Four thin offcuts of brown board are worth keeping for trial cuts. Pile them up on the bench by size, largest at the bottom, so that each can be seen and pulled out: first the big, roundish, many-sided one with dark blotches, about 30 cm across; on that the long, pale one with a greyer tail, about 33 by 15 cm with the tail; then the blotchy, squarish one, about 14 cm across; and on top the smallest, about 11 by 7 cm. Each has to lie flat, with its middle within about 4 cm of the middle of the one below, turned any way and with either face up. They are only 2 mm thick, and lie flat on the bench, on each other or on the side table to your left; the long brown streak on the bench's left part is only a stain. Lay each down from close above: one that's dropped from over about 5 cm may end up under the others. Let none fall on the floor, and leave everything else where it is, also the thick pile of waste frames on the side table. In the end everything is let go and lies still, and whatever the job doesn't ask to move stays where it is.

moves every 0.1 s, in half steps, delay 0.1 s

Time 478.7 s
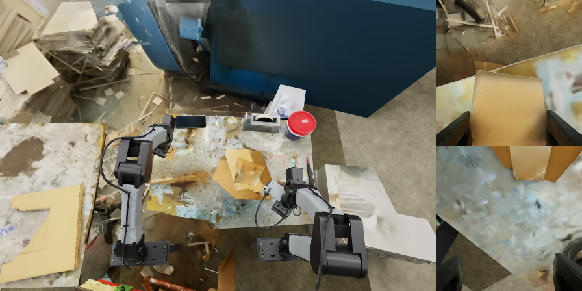C567 R569742288499600501563500578069 L429760356466593510531502595058

L515458510
L512460512506502499490
L508468513
L505482509
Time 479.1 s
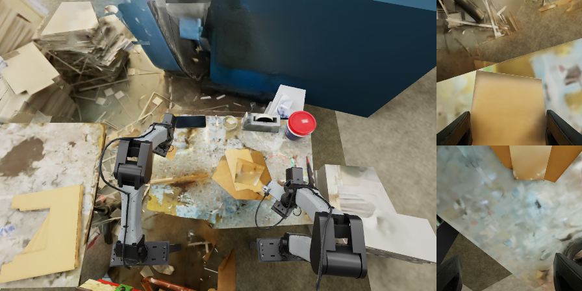C567 R569742288499600501563500578069 L430756357466593511532500595058

L501496504
hold
hold
L499502504
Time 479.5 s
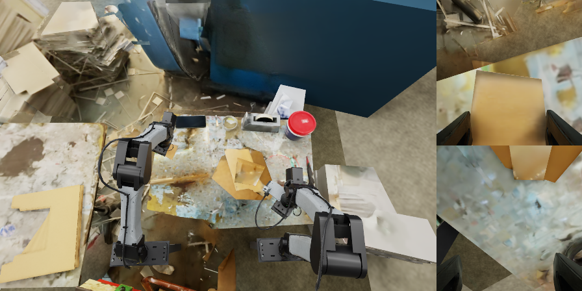C567 R569742288499600501563500578069 L431754357466593512532499595058

L501502504
L502502502
L500504502
L500504500
L500504500
L500504500
L517504495496512499490
L536504492494522497490
L553506488493532495490
L561506484493538495490
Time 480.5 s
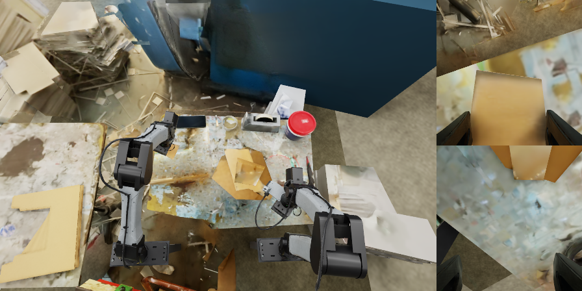C567 R569742288499600501563500578069 L433754358466593513536500593058

L564504482493540493490
L563498486493540491490
L574490494496540489490
L584486495498540489490
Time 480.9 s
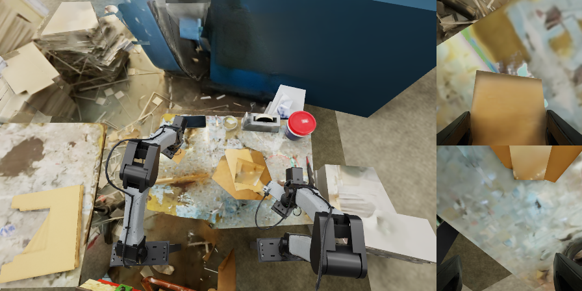C567 R569742288499600501563500578069 L443756355470594514552504585058

L591488490498540489490
L595490489498540489490
L595488489500540490490
L593488491500540490490
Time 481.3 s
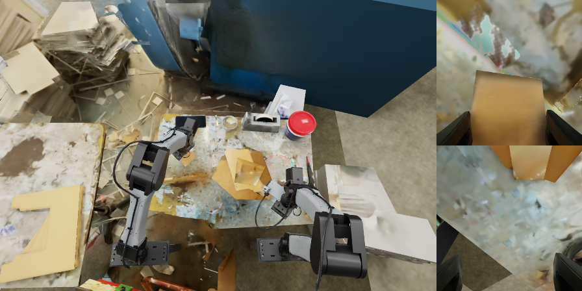C567 R569742288499600501563500578069 L458756352476595517570505572058

L593486491502540490490
L594486493502540490490
L596486495502540490490
L598486497502540490490
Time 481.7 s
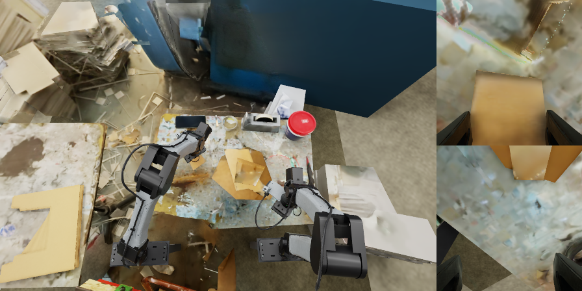C567 R569742288499600501563500578069 L470756350480596520581505559058

L598488497502540490490
L597496491501540492490
L594504485499540494490
L592512480497540495490
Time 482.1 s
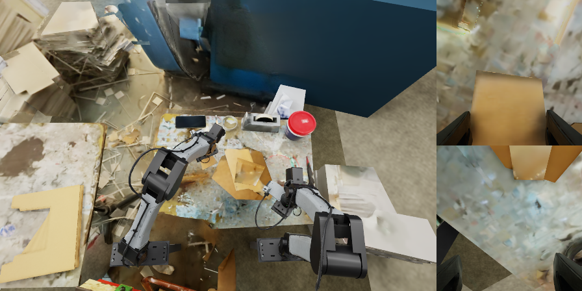C567 R569742288499600501563500578069 L485752350488596526591500542058

L592518480496540497490
L589526476496540499490
L586528471496540501490
L584526471495540503490
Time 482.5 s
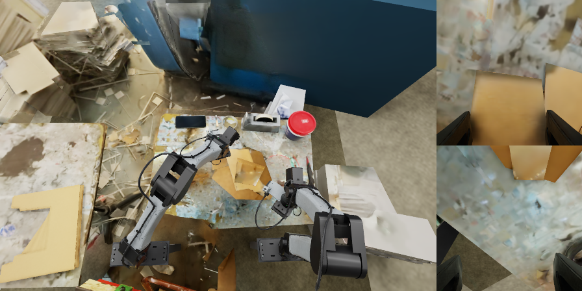C567 R569742288499600501563500578069 L501751348495595531597498524058

L583524473496540501490
L585524475496540501490
L581526473497540504490
L584526471497540504490
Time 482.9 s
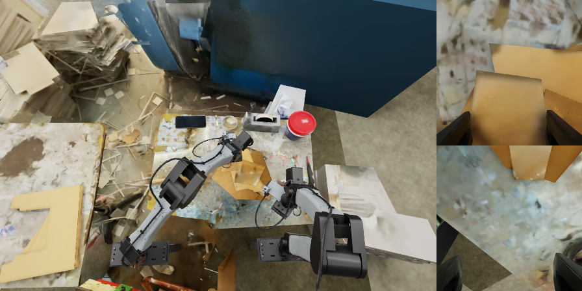C567 R569742288499600501563500578069 L517751346501594533600497503058

L582532469497542506490
L578536470499540506490
L550538478497530506490
L528554478495520505490
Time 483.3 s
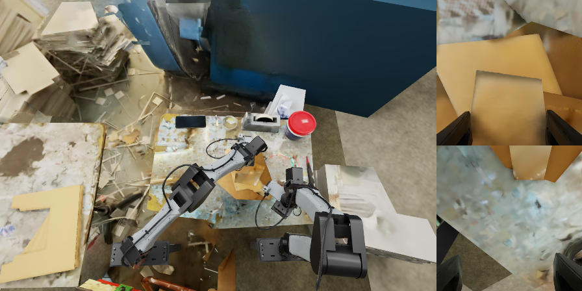C567 R569742288499600501563500578069 L530752343506593535599498487058

L515564482495514505490
L513568484495510503490
L512562488496508501490
L515548484498508500490
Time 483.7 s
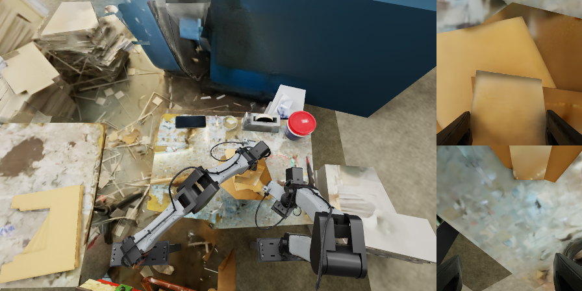C567 R569742288499600501563500578069 L532758340505594533598501481058

L523534485498506498490
L523528485501506496490
L520530487
L512532486
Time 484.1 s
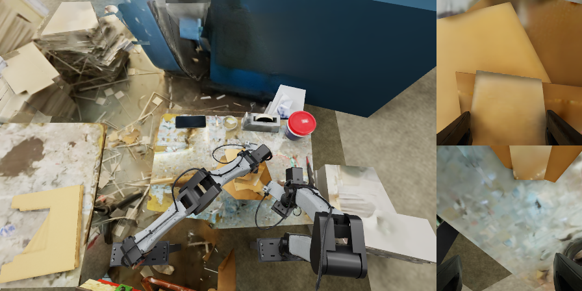C567 R569742288499600501563500578069 L535760338506594533598501479058

L508536485
L508540485
L504540486
L502538490498500500523
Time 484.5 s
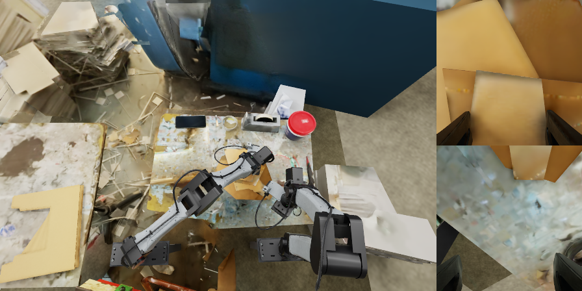C567 R569742288499600501563500578069 L537761336507594533598501478058

L499532496498500500523
L498528498498498500520
L498528498
L496528497
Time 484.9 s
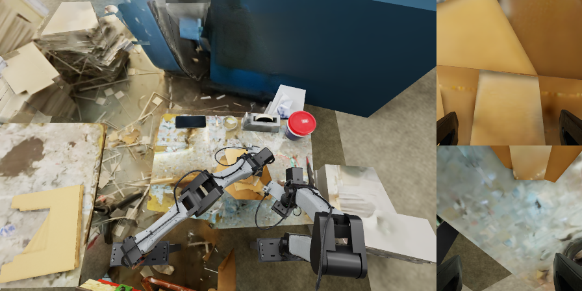C567 R569742288499600501563500578069 L537762336507594533598501478080

L498524500
L500514500
L502504502
L502504500
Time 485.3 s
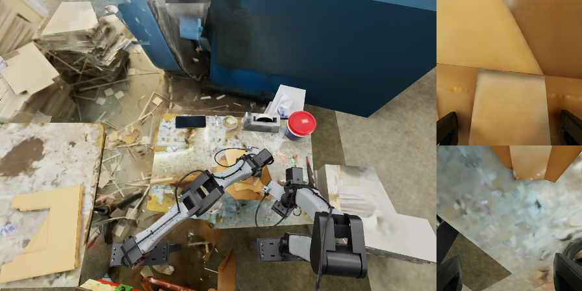C567 R569742288499600501563500578069 L537764336506594533598501479080

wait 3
L498476500
L498448498
L496420497
L498394498
L488372498
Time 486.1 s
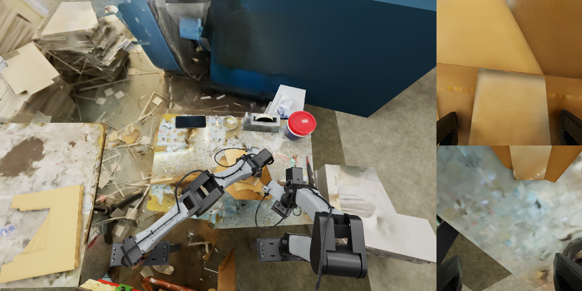C567 R569742288499600501563500578069 L536763335505595532598502479080

L486356502503502494500
L472360498503502494500
L458374497
L442394495
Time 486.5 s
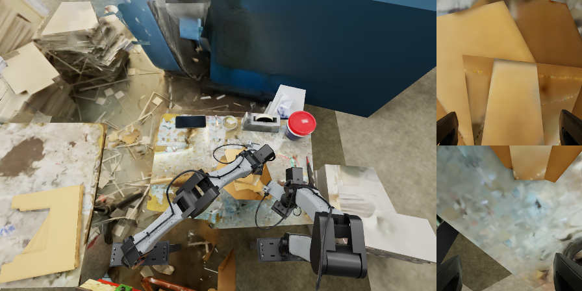C567 R569742288499600501563500578069 L534749334506594533598501479080

L434402494
L434404494
L440400494503504496500
L464416500505506495500
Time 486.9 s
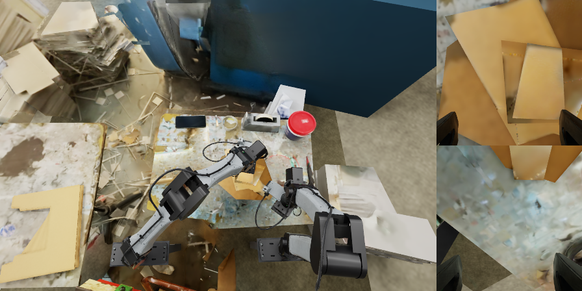C567 R569742288499600501563500578069 L523739332504595530598503480080

L484436501505506495500
L494456499503506496500
L494468497502506498500
L494468497
